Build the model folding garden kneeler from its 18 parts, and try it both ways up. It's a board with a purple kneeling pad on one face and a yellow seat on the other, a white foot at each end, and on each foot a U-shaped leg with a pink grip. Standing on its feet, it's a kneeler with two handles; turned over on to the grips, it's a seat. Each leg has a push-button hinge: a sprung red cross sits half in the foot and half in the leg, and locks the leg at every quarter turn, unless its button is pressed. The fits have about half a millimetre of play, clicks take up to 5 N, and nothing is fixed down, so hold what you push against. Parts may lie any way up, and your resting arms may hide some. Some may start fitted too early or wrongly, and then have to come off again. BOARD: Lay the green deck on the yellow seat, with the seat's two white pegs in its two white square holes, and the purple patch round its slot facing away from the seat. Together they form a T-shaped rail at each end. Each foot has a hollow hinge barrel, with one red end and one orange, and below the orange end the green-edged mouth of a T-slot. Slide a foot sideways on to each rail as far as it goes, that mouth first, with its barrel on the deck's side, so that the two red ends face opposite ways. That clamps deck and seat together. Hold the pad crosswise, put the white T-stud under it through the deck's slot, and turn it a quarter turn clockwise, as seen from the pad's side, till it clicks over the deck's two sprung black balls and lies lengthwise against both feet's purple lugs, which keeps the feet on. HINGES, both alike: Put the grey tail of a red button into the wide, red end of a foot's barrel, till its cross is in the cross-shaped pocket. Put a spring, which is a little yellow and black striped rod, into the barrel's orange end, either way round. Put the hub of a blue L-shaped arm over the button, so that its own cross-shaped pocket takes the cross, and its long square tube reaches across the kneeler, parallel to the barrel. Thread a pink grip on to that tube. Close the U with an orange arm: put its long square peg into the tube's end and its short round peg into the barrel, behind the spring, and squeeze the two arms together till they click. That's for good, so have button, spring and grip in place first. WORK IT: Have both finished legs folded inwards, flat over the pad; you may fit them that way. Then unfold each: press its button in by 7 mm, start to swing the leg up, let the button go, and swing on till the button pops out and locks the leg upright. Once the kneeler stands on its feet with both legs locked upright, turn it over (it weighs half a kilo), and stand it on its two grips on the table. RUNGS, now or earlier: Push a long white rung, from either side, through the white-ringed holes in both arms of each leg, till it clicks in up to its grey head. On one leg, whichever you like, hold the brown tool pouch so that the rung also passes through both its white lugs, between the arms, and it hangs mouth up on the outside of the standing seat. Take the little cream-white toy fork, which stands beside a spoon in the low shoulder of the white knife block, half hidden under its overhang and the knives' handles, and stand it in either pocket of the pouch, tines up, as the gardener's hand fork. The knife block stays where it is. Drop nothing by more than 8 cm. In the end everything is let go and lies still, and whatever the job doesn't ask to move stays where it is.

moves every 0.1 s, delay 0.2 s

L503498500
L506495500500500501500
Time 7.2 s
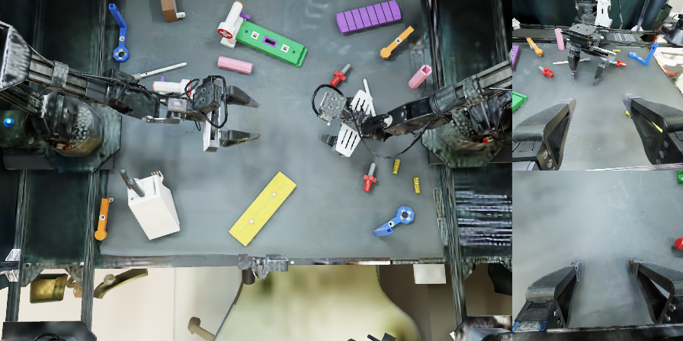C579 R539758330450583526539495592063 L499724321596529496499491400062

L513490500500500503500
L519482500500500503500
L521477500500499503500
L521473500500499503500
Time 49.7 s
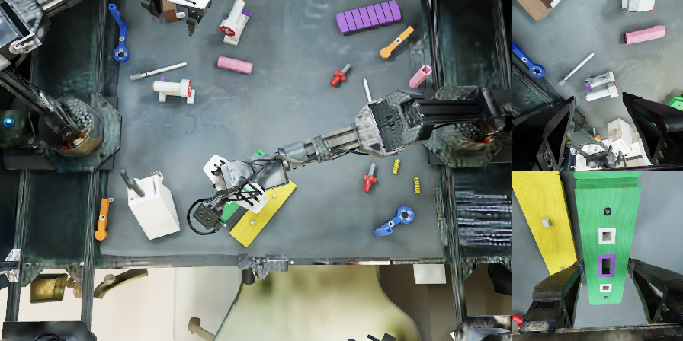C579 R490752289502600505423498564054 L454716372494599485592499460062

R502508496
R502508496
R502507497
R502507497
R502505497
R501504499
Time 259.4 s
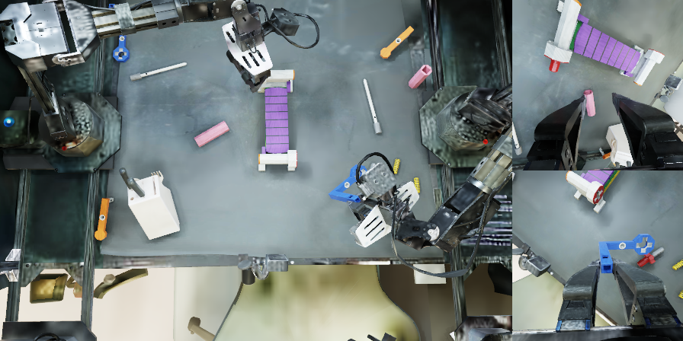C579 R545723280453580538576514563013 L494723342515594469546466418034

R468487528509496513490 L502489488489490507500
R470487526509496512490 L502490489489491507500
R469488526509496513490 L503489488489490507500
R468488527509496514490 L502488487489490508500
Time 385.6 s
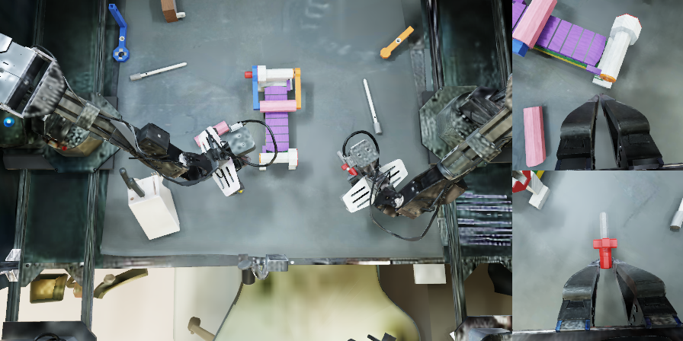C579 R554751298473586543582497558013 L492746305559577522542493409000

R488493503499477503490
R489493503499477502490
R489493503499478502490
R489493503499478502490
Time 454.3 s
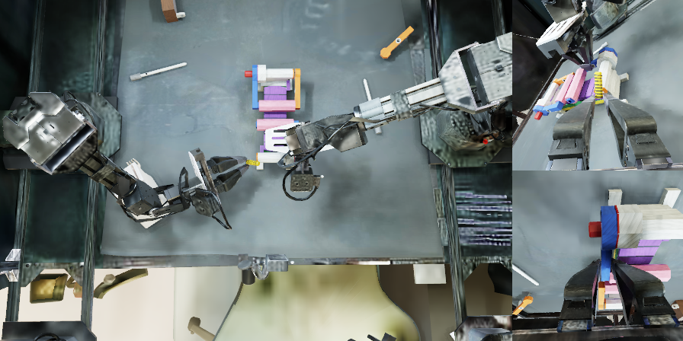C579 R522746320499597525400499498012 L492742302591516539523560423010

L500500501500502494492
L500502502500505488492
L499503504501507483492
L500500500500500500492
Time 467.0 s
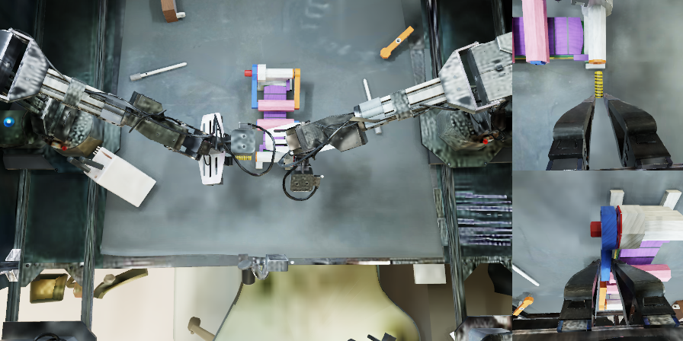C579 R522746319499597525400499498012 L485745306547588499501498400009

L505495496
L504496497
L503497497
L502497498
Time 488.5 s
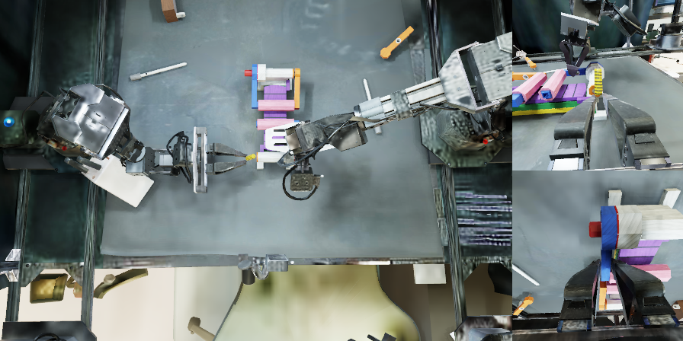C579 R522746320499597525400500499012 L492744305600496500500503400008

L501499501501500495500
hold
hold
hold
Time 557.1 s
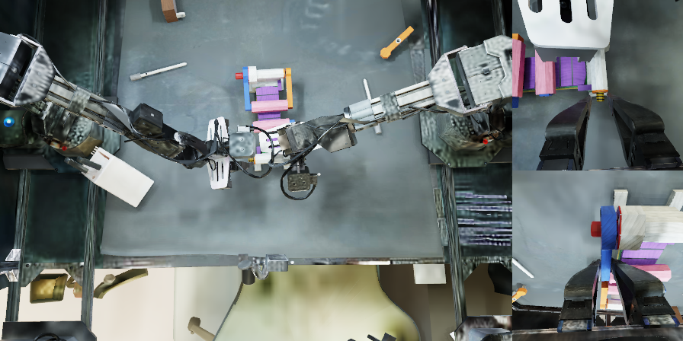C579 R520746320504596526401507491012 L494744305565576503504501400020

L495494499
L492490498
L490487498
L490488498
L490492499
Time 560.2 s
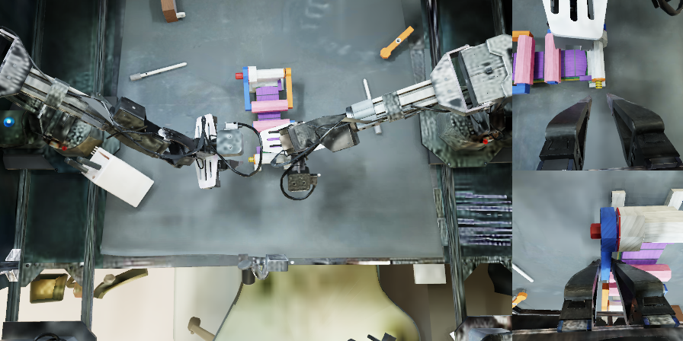C579 R520747320501597525400503494012 L488737304565576503505500400020

R501498501
R501498501
R500498501
R501498501
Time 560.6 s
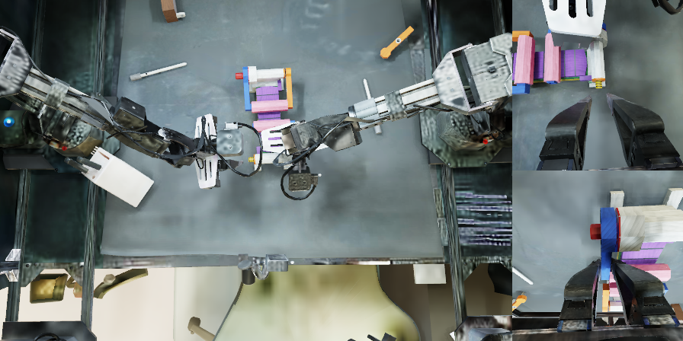C579 R520747320500597525400501494012 L488737304565576503505500400020

R501498501
R500497501
R500498501
R500498501
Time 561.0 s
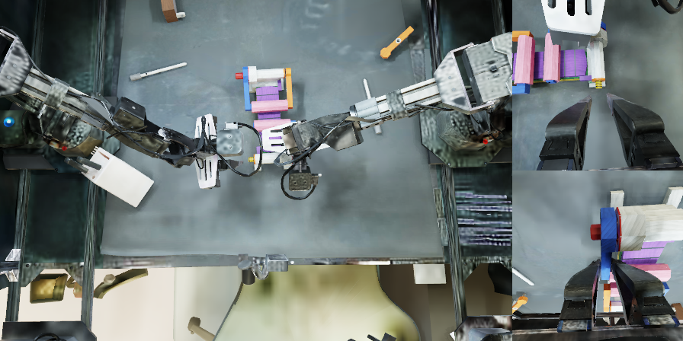C579 R521747320499597524400500495012 L488737304565576503505500400020

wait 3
R500499500500500500514
R500499500500500500510
R500500500500500500508
hold
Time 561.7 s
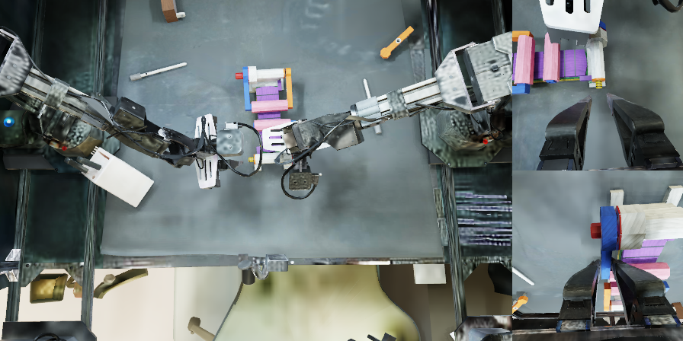C579 R521747320499597524400500496017 L488737304565576503505500400020

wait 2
R499495499
R500490497
R501481496
R502473496498501501500
R511478506495504503515
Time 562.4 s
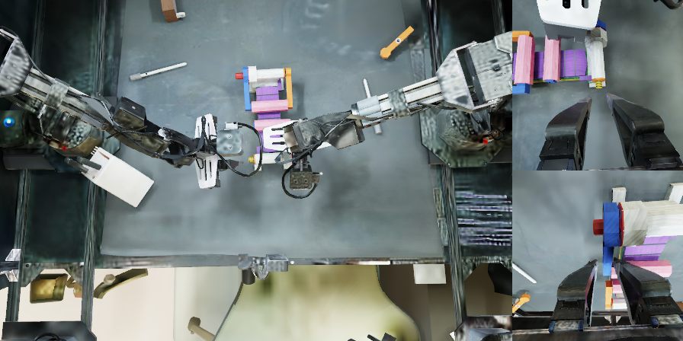C579 R522745321500597525400501496021 L488737304565576503505500400020

R520486516493506505515
R523494522493507504509
R526499525493507503500
R528502524492507503500
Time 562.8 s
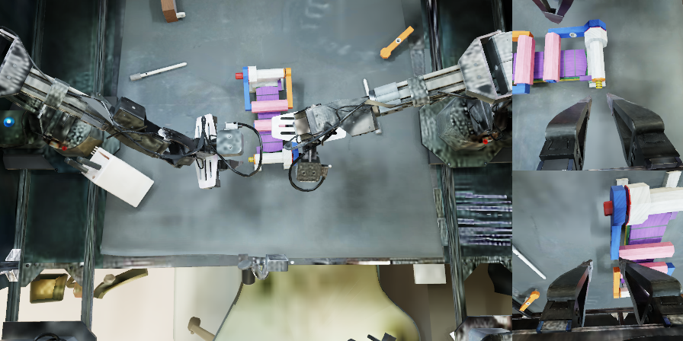C579 R526738323498598519400497502035 L488737304565576503505500400020

R530503525491508503500
R521503519493506502500
R522503519493506503500
R526504520493506503500
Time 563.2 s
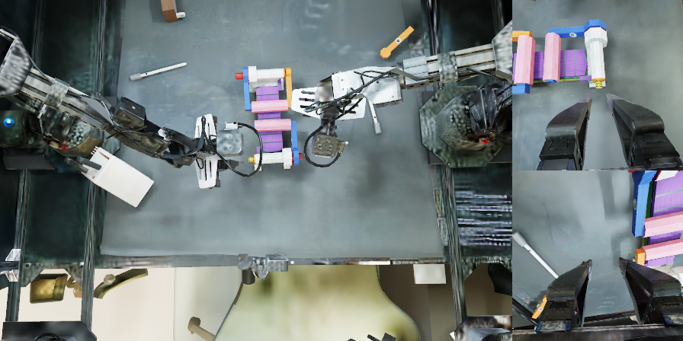C579 R535738333495599510401493512035 L488737304565576503505500400020

R529504526492508503500
R521505520494506502500
R523505519493506502500
R525505520492506502500
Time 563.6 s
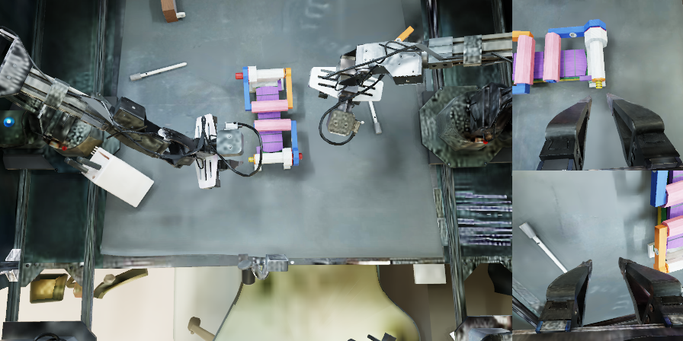C579 R544737341491600503403490521035 L488737304565576503505500400020

R530505526491509502500
R522506520493507501500
R523506518493507501500
R525506519491506502500
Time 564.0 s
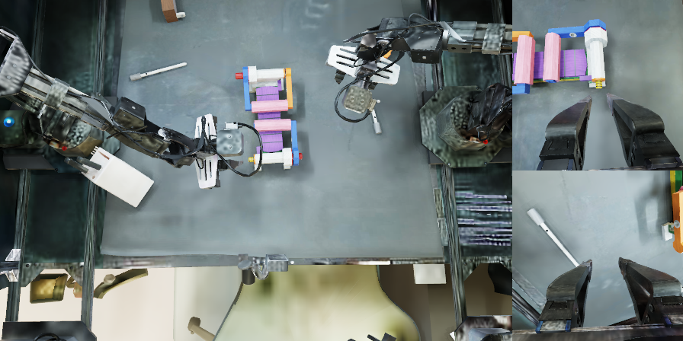C579 R552737349487599495405489530035 L488737304565576503505500400020

R530506525490509503500
R523506519492508501500
R523506517492507501500
R525506518491506502500
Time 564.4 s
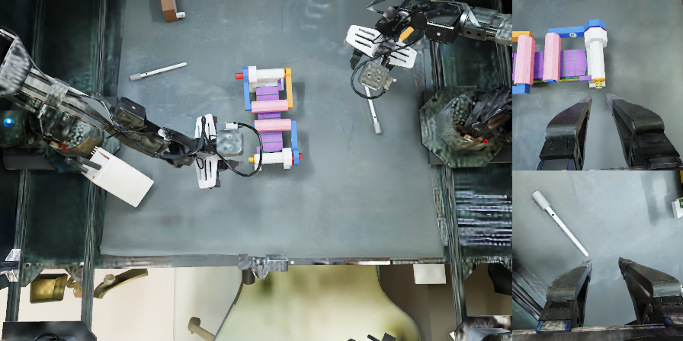C579 R561737357482598488409487538035 L488737304565576503505500400020

R530506524490509502500
R523506518491508501500
R522506517491507502500
R525507518489506502500
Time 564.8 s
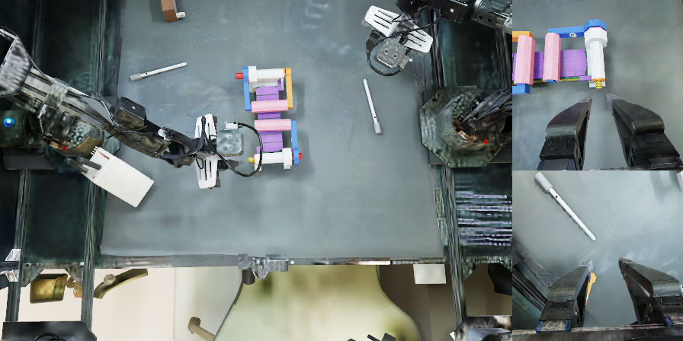C579 R569737365477596483413487547035 L488737304565576503505500400020

R530507524488508502500
R521505519491507502500
R519504520491507503500
R521504523490506504500
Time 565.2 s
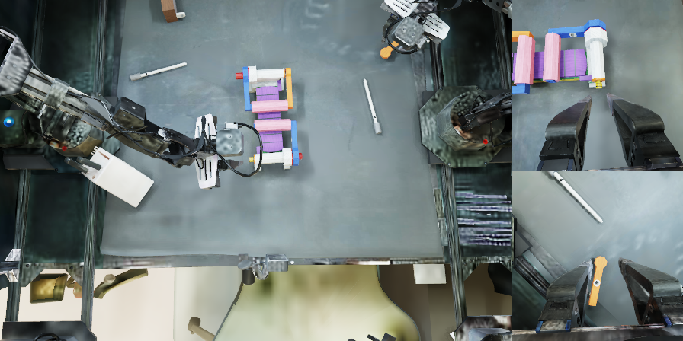C579 R578738372472593476417490555035 L488737304565576503505500400020

R528504528489508504500
R521503522492507503500
R520503521491506503500
R520503522491506504500
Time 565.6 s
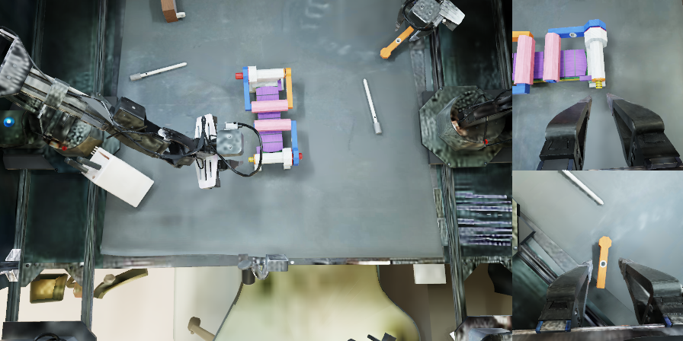C579 R587738380466590471423492563035 L488737304565576503505500400020

R522503523491507504500
R520503520492506503500
R511503514494503502500
R508505511495503503500
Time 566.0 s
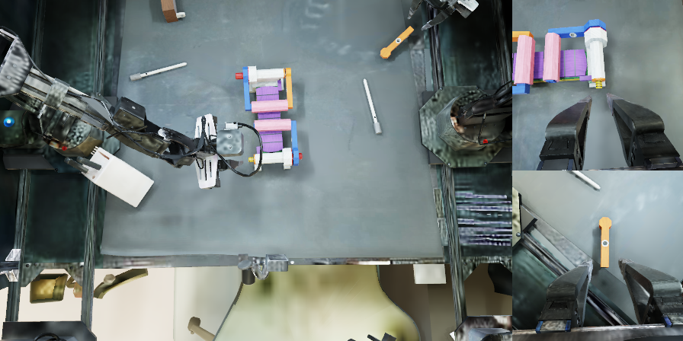C579 R594738387461586466429495570035 L488737304565576503505500400020

R507508510495503503500
R508508510494503503500
R506507509495502502500
R504506507496502502500
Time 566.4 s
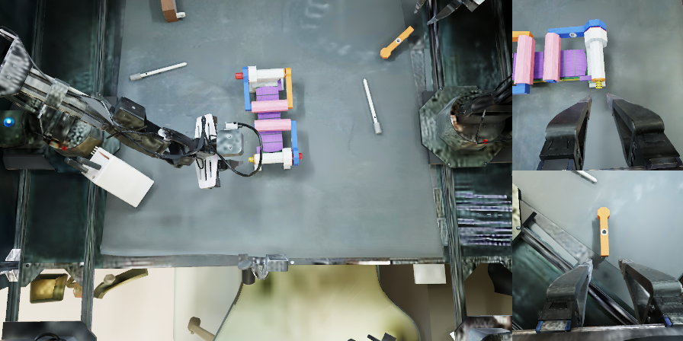C579 R598739390458583464432497573035 L488737304565576503505500400020

R502505505497501502500
R500506503497500502500
R498508500497500501500
R496508499
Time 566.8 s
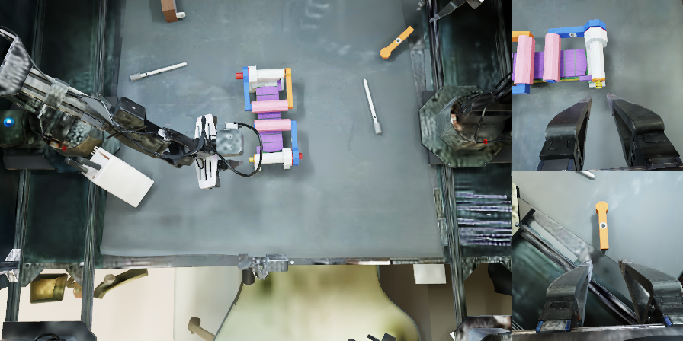C579 R599740392456582463434498575035 L488737304565576503505500400020

R495509498
R495509497
R496508497497499501500
R496506496497499502500
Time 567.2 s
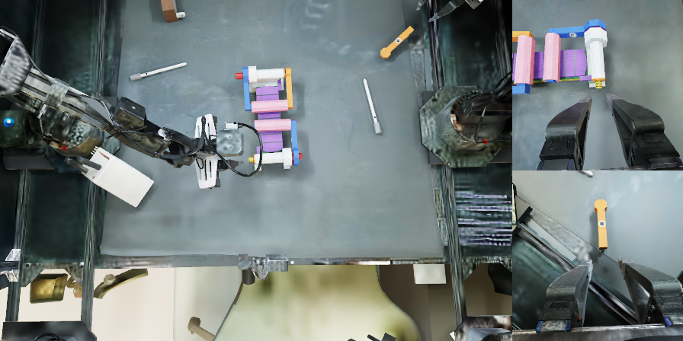C579 R599741393456582464434498575035 L488737304565576503505500400020

R496506496497499502500
R496506496497499501500
R497506496497499501500
R497505497
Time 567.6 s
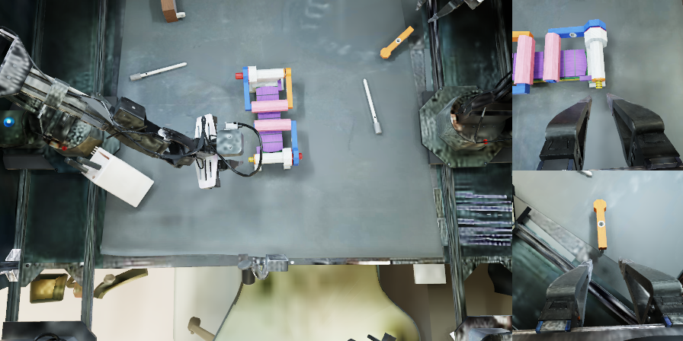C579 R599741393455582464434497575035 L488737304565576503505500400020

R497503498
R498501498
hold
hold
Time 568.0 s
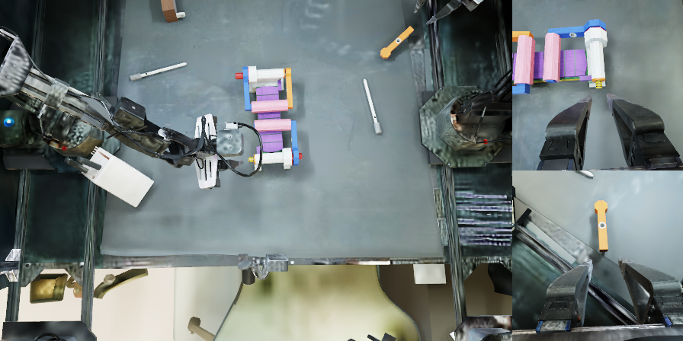C579 R599743392455581462434499575035 L488737304565576503505500400020

hold
R498503498
R496506497
R493512495
R491514494
R493512495
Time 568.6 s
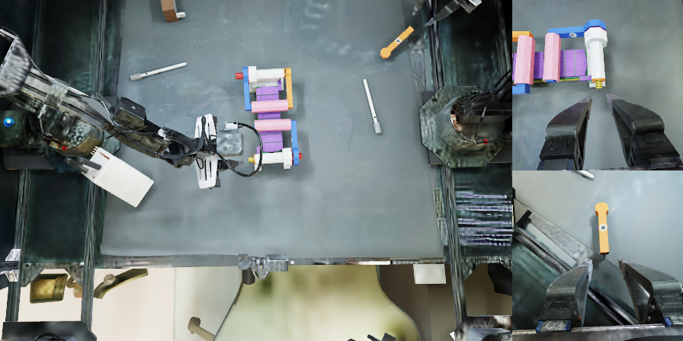C579 R597744391455580461434499575035 L488737304565576503505500400020

R494510496
R495509497
R496508498
R497506498
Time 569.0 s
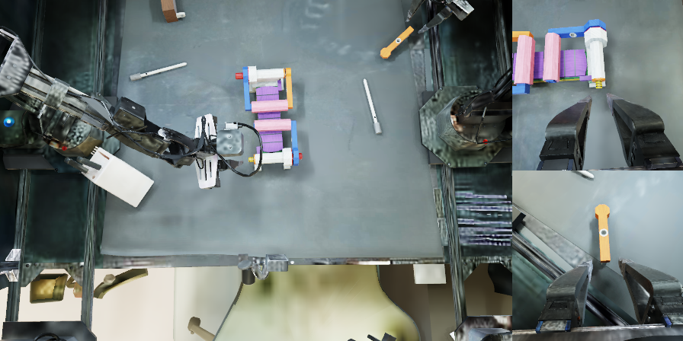C579 R595748389455580461434499575035 L488737304565576503505500400020

R497506498
R497506498
R497505499
R498505499
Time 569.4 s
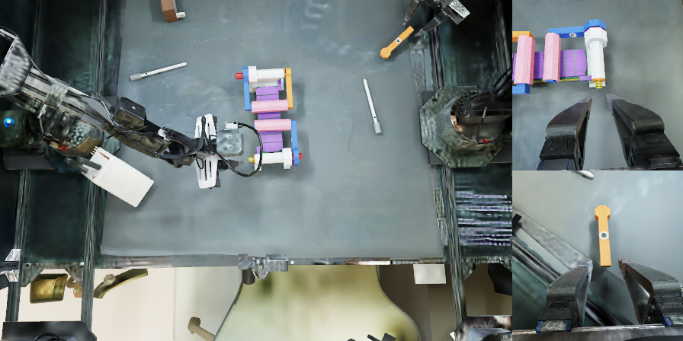C579 R594750388455580461434499575035 L488737304565576503505500400020

R499503500
R499502499
hold
hold
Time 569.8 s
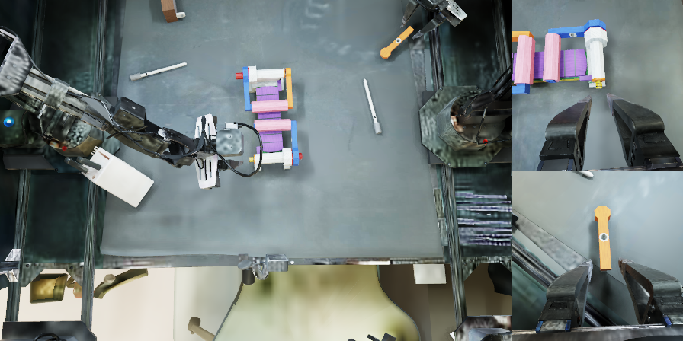C579 R593752387455580461434499575035 L488737304565576503505500400020

R500501501500500500465
R500501500500499500465
R500500500500499500479
R500500501500500500488
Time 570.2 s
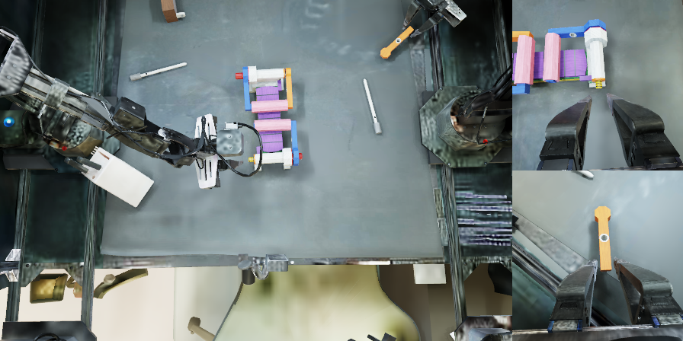C579 R593752387455580461434499575018 L488737304565576503505500400020

R500500501500500500488
R501500500500500500488
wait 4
R500494501 L502494506503499500515
R500488501 L504487514506496501515
R493481498499503499490 L506478522509493503508
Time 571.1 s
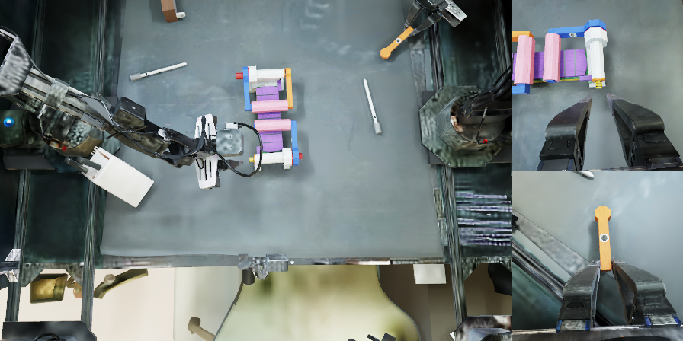C579 R593752387455580461433499574013 L488737305565576504505501400023

R486476497499505497490 L509470527511492503500
R483478496498505497490 L509470527511492502500
R475480492496507497490 L509470530511490502500
R468482489494510496490 L510468531512490503500
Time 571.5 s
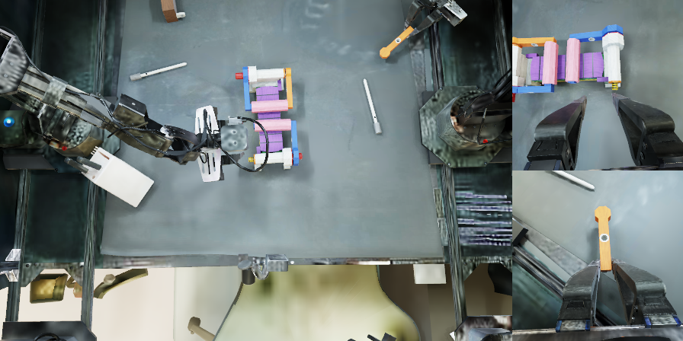C579 R591747385456580459436504577013 L489732311561578517510514401034

R467484488495511495490 L510469530512491503500
R465485485494511495490 L510471531512490503500
R465485484493511495490 L510471532514490503500
R467486484493510496490 L509473531513491503500
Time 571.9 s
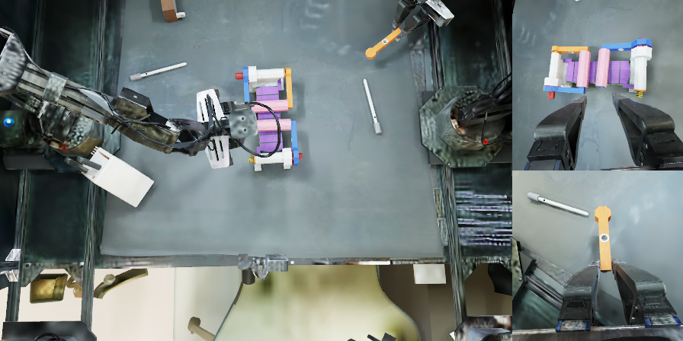C579 R581743381457580458446515583013 L491721321555577534519528406034

R466486484493511495490 L510479529511492503500
R464485483493512495490 L511486527509493503500
R465484486494511496490 L511489525508494502500
R464483487494511496490 L509496519505496500500
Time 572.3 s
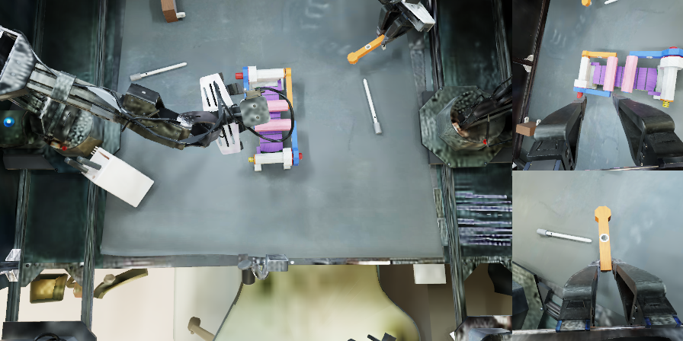C579 R570739374458579455460529587013 L493713330547573549525542413034

R463482487494512496490 L508500513503498499500
R464483488495510497490 L508502510
R463483488495510497490 L506502507
R462482487494512496490 L504501505
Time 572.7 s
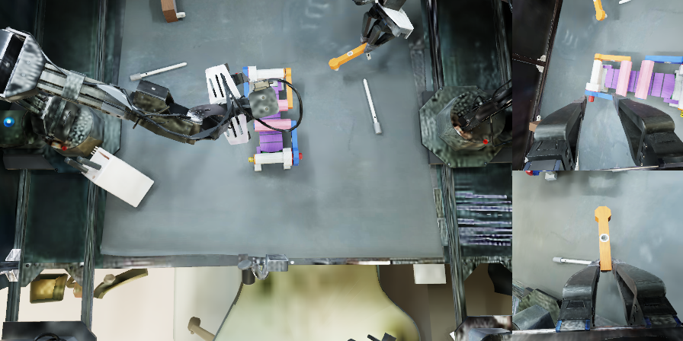C579 R559736367459578452475541588013 L495712335545571554527547416034

R464482488494511497490 L503500504
R463483487494511497490 L503500504
R461483487493512496490 L502500505
R463484487493511497490 L502499505
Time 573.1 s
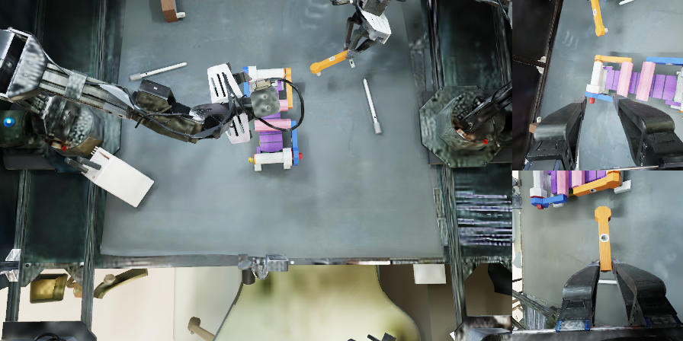C579 R548731362459577451491550586013 L495713336545571555527547416034

R462484486493510497490 L502500503
R461483486493512496490 L502499502
R463484487493511497490 L502499500
R463483486493511497490
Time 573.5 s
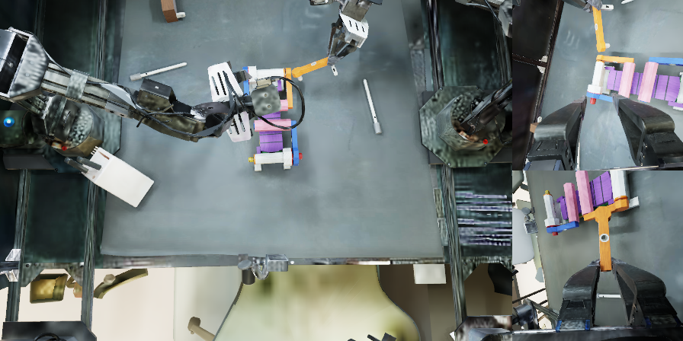C579 R536728356458575449508558581013 L495713337544570555528548417034

R461483486493511497490
R463483487494510497490
R465483487494509498490
R469484489494509498490
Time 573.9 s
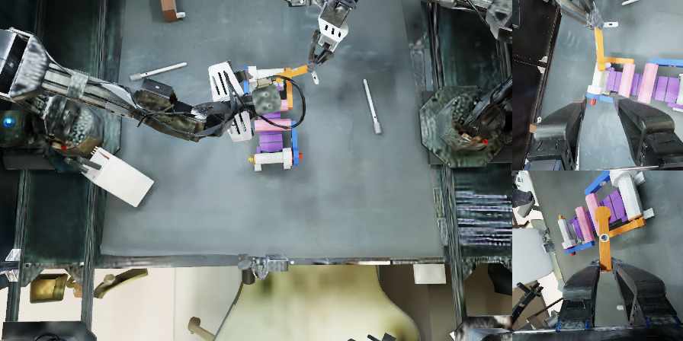C579 R525724350457574448524565573013 L496713337545570555528548417034

R472485491495508499490
R476486493497507500490
R480487495498505500490
R484488498499504502490
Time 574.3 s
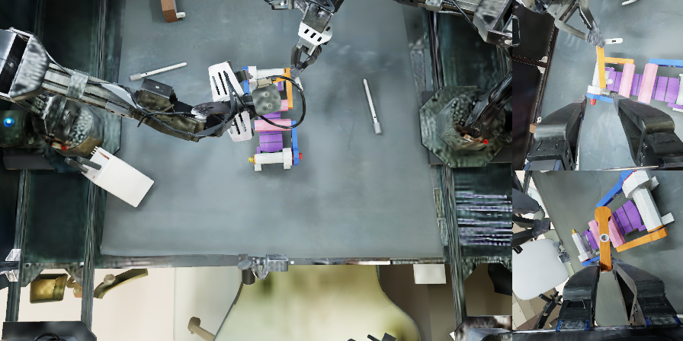C579 R516721345457573447535568564013 L496713337545570555528548417034

R487489498499503502490
R487490498499503502490
R487489498500503502490
R488489498500503502490
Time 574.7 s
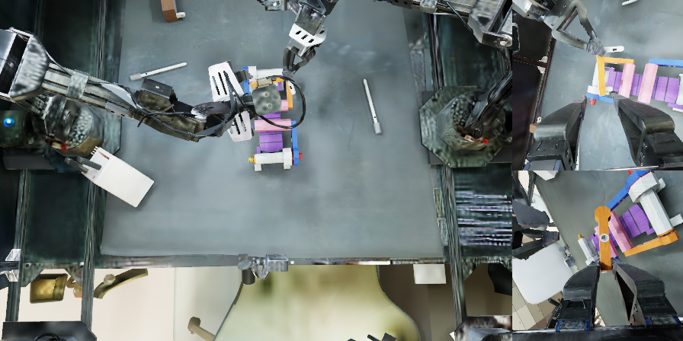C579 R513720344456572446539569561013 L496713337545570555528548417034

R488489499500503502490
R488490499
R489490498500502502490
R491490499
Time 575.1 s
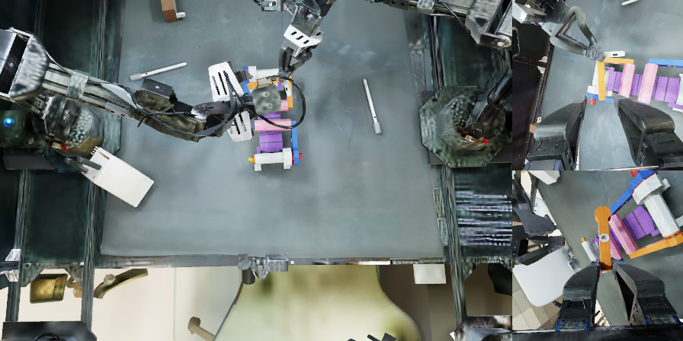C579 R510720343456572447542569559013 L496713337545570555528548417034

R493490500
R493490502501501503490
R494491502
R494492501
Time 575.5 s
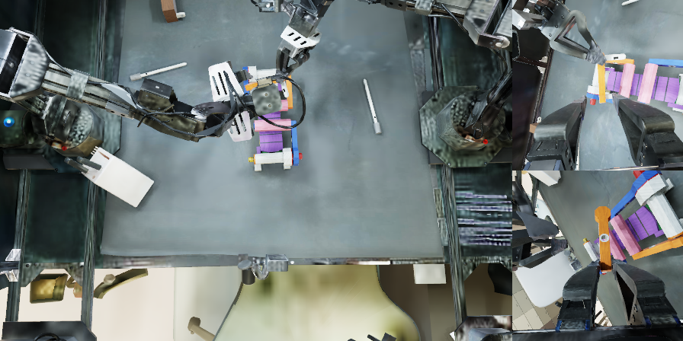C579 R509719342456572447543569558013 L496713337545570555528548417034

R494491501
R496492501
R497495501
R498495500
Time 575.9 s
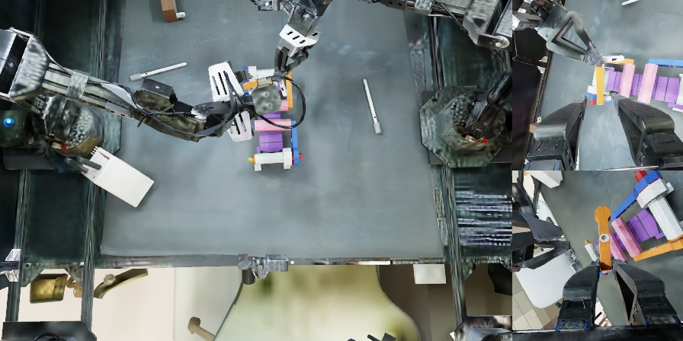C579 R508718342455572447542570558013 L496713337545570555528548417034

R499496500
R500498500
R500498500
hold
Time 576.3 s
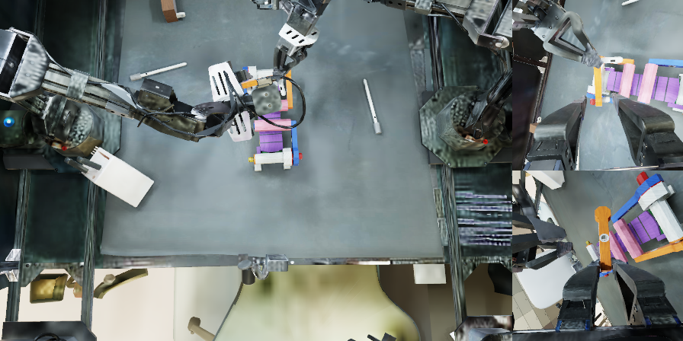C579 R508718342454571447542570558013 L496713337545570555528548417034

R500498500
hold
R500498500
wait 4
L502504502
L504506505500499501500
L507511509501499501500
L509512512
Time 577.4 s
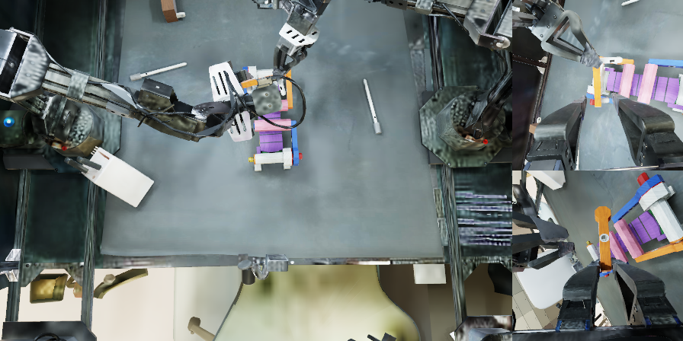C579 R508717342454571447542570558013 L496713337545570555528548417034

L508511510502500501500
L507509509
L506507507
L505506506
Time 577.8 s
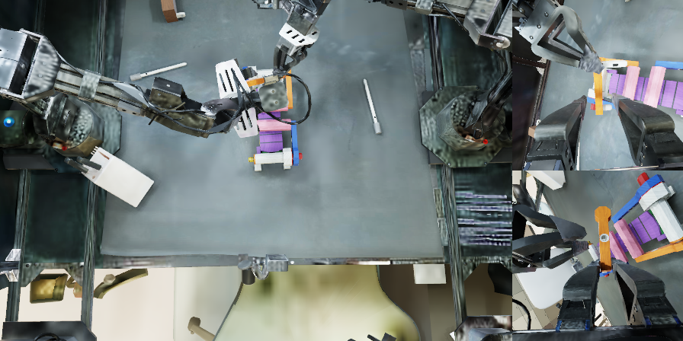C579 R508717342454571447542570558013 L498717340543570557528549418034

L504505505
L504505504
L504505505
L504505506
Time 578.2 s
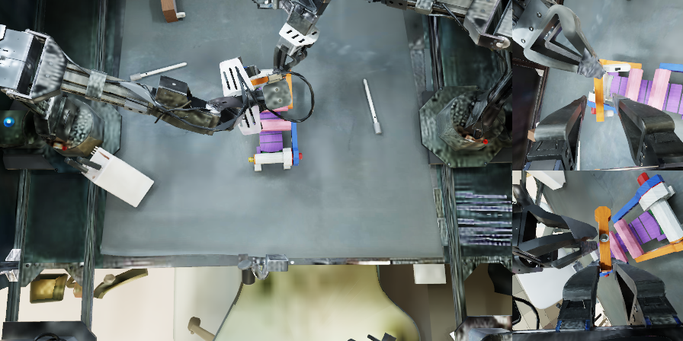C579 R508717342454571447542570558013 L500719342543570557528549418034

L503504505
L502502503
hold
hold
